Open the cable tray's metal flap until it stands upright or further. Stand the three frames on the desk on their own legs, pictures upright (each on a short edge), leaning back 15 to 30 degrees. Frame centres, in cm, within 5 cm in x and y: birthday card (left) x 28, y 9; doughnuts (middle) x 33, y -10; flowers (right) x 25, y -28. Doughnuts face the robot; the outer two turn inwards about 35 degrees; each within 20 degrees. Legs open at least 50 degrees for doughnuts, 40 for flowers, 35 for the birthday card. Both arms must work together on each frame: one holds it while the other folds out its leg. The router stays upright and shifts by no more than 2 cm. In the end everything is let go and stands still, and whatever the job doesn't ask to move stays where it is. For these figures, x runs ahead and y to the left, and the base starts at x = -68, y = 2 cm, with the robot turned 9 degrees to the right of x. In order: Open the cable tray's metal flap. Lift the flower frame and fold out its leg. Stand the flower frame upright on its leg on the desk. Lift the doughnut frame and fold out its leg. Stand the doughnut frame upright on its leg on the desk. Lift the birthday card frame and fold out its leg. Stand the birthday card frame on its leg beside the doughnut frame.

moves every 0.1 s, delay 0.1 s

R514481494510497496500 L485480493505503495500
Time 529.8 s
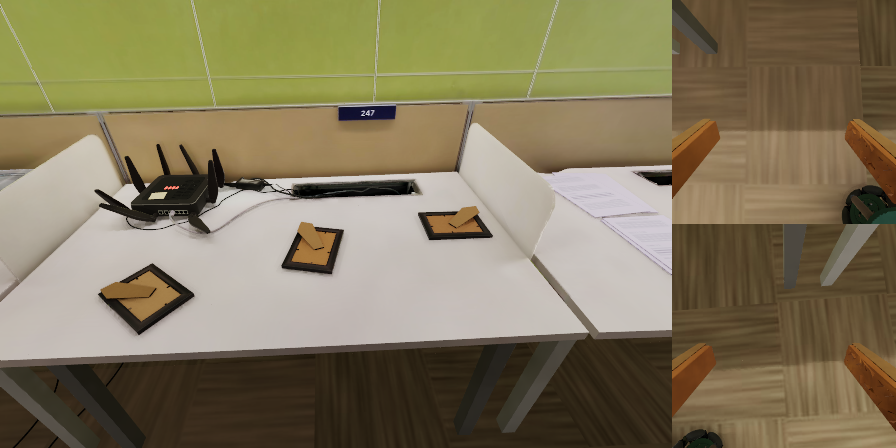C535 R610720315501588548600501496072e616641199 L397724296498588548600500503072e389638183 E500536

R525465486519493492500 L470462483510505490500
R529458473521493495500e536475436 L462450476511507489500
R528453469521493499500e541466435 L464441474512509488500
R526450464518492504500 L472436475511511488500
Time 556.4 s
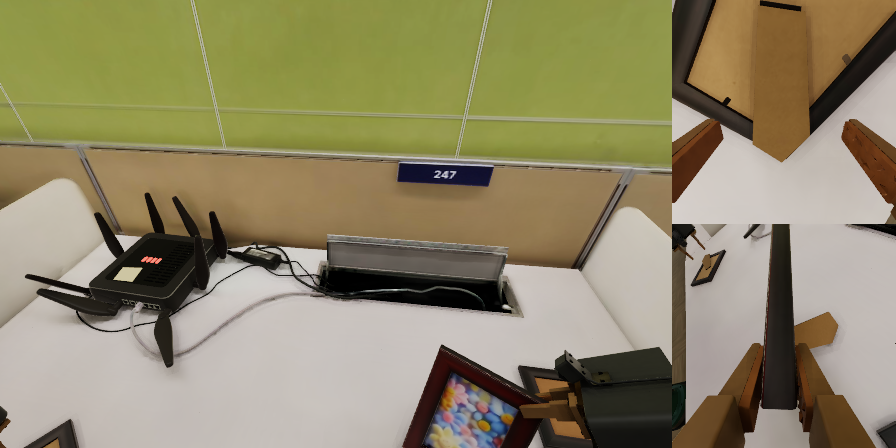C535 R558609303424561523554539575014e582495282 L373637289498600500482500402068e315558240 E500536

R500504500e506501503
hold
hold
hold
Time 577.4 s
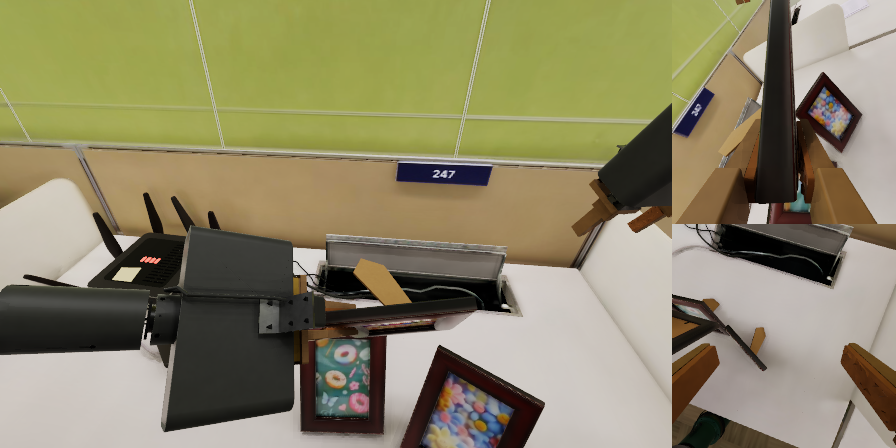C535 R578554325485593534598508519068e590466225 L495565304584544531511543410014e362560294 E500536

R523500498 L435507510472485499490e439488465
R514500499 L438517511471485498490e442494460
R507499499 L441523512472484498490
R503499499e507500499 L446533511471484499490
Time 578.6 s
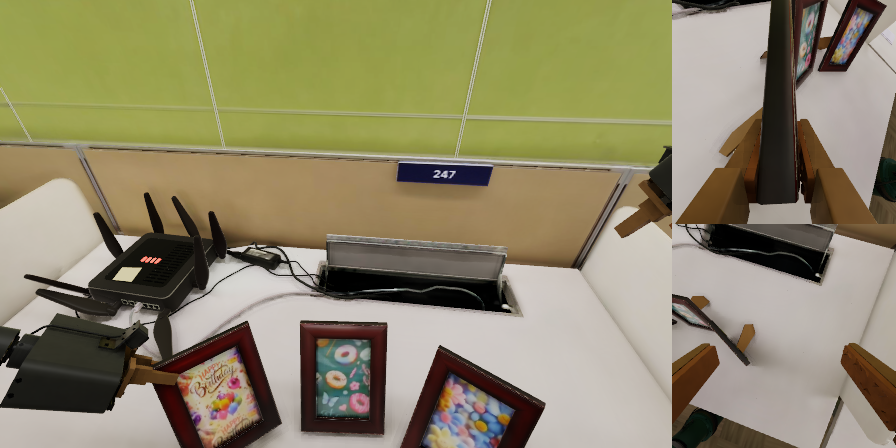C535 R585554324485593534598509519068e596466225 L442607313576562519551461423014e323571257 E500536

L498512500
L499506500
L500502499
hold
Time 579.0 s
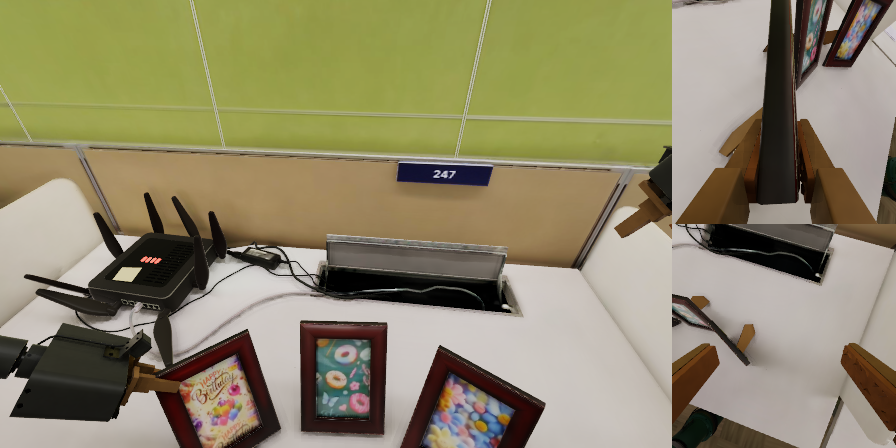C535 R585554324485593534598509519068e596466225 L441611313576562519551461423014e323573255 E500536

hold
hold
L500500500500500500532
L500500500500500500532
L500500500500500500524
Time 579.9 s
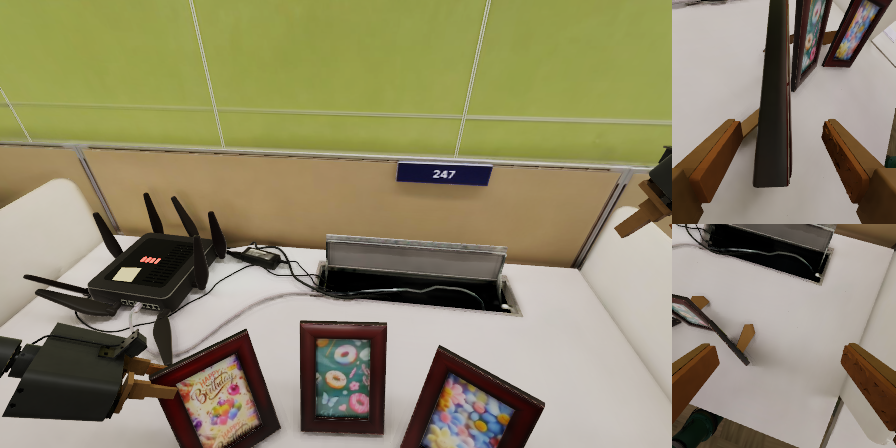C535 R585554324485593534598509519068e596466225 L439610312576562519551461423045e322572253 E500536

L470474494
L469474494
L470475494
L479482497
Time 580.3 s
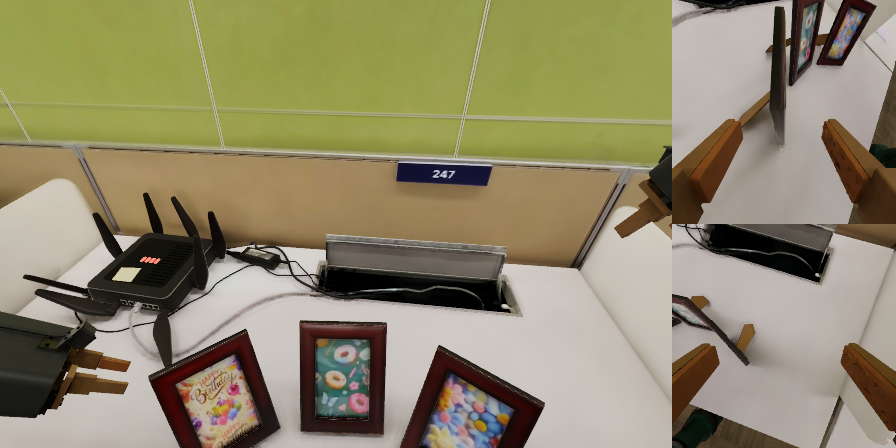C535 R585554324485593534598509519068e596466225 L427600309576562518551461423045e317569244 E500536

L487489499
L494495499
L498498500
hold
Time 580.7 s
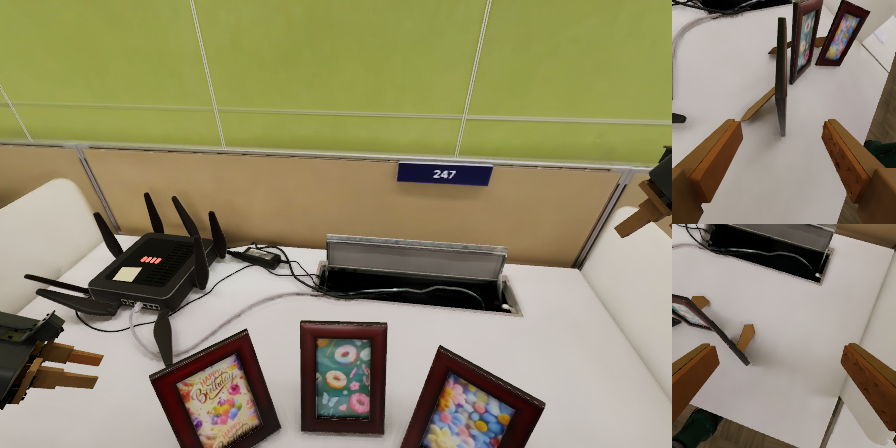C535 R585554324485593534598509519068e596466225 L422596308576562519551461423045e316567240 E500536

hold
hold
hold
hold
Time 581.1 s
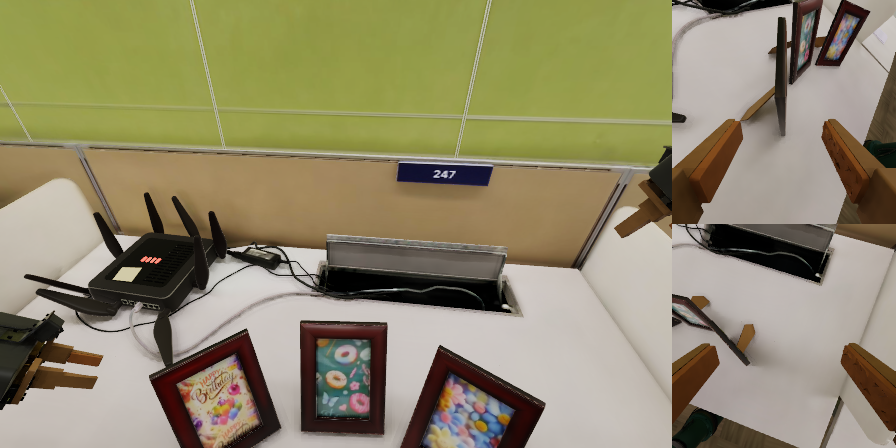C535 R585554324485593534598509519068e596466225 L422596308576562519551461423045e316567239 E500536

hold
hold
hold
hold
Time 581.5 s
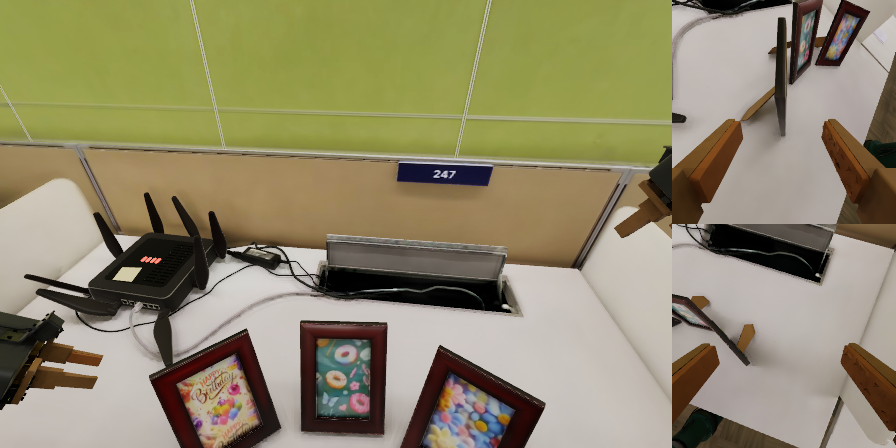C535 R585554324485593534598509519068e596466225 L422596308576562519551461423045e316567240 E500536

hold
hold
hold
hold
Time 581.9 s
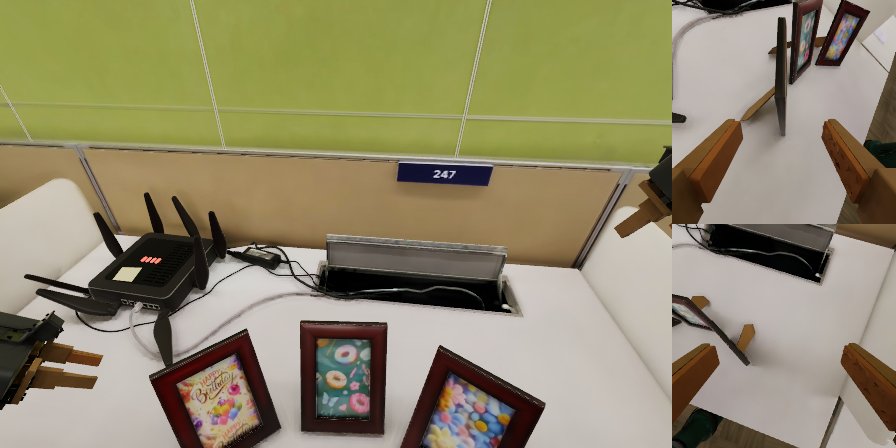C535 R585554324485593534598509519068e596466225 L422596308576562519551461423045e316567240 E500536

done
